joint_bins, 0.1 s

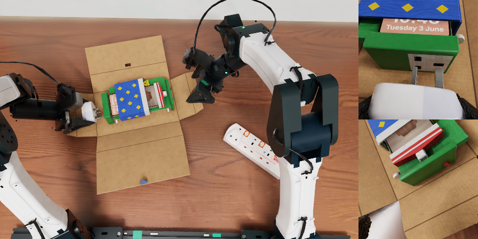R joints 15 131 108 -61 -42 -57, 422 -30 102, -9 65 -75, 96 -15 -25, 102. L joints 26 126 78 -58 51 109, 357 292 46, 21 -76 -61, -96 -26 0, 68. Camera 43 1 750, 39 1 -92, 2 -100 -1

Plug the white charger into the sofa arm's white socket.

129 136 141 122 127 114 255 128 128 129 127 128 128 66
